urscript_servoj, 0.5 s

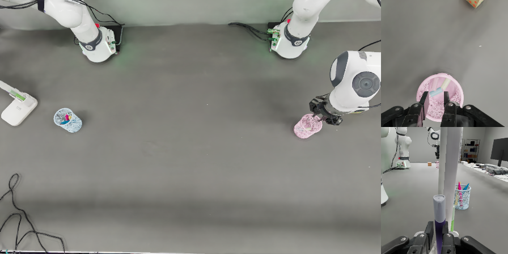R joints -73 54 -3 -73 35 57 -156, 276 -918 151, 21 95 -23, 98 -21 5, 15. L joints 47 3 -47 -137 12 131 -144, 460 536 149, -13 12 -98, 71 71 -1, 23. Camera 832 34 1057, -34 -4 -94, -1 100 -4
servoj([-1.2666, 0.9508, -0.0517, -1.2759, 0.6187, 1.0018, -2.7267]) # right
rq_move(211) # right
servoj([0.8171, 0.0535, -0.8280, -2.3906, 0.2124, 2.2844, -2.5213]) # left
rq_move(186) # left

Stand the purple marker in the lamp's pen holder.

servoj([-1.3133, 0.9130, 0.0248, -1.3311, 0.5587, 1.0509, -2.7030]) # right
rq_move(254) # right
